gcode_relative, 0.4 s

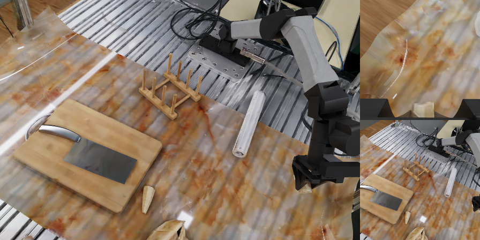R 408 420 64, 50 35 -80, 57 -82 -1, 30. Camera 935 235 800, -56 -21 -80, -50 85 13

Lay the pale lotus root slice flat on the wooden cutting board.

G91 G1 X4.7 Y-10.7 Z7.8 A0.5 B-0.3 C0.1 S22.9
